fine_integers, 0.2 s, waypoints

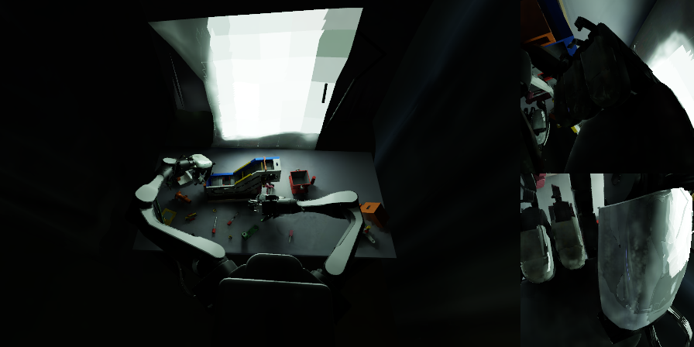R 384 55 79, 69 58 -43, -10 67 73, 30, tips 30 99 74, 32 44 78, 27 73 8, 43 70 -3, 56 69 -17. L 439 338 103, -37 -38 -84, 88 -42 -20, 0, tips 28 -81 75, 28 -54 76, 22 -72 16, 38 -71 6, 54 -70 -5. Camera -198 31 1221, 54 4 -84, 9 -100 2
38417,5493,7936,2740,21618,10078,2968,2986,9893,7383,3222,4362,7819,2673,7332,801,4291,7044,-334,5607,6919,-1730,43863,33752,10343,24169,16207,-8275,0,2817,-8105,7453,2826,-5418,7649,2161,-7209,1645,3752,-7139,600,5430,-6969,-525

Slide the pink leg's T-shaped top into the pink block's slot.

38373,5995,7436,2445,21798,9913,3638,2989,9867,7378,3224,4388,7810,2674,7332,802,4290,7044,-336,5607,6919,-1730,43727,33637,10143,24299,16177,-8344,0,2810,-8162,7478,2826,-5459,7629,2159,-7209,1643,3750,-7139,595,5430,-6969,-525
